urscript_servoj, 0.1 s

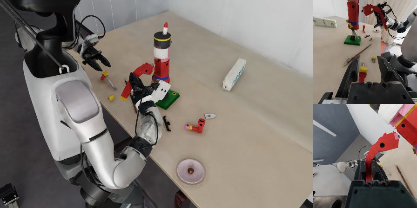R joints -10 -32 14 -18 83 33 43, 212 2 170, 14 93 35, 70 16 -70, 11. L joints 14 83 -11 8 -70 -23 -75, 192 206 98, 29 -92 -27, -93 -34 14, 41. Camera -66 -547 624, 40 61 -69, 83 -56 0
servoj([-0.1745, -0.5662, 0.2397, -0.3179, 1.4434, 0.5679, 0.7457]) # right
rq_move(220) # right
servoj([0.2407, 1.4526, -0.1903, 0.1444, -1.2275, -0.4098, -1.3116]) # left
rq_move(126) # left

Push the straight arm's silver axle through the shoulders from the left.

servoj([-0.2000, -0.5620, 0.2454, -0.2882, 1.4446, 0.5757, 0.7466]) # right
rq_move(255) # right
servoj([0.2426, 1.5044, -0.1695, 0.2446, -1.1716, -0.4494, -1.3533]) # left
rq_move(122) # left
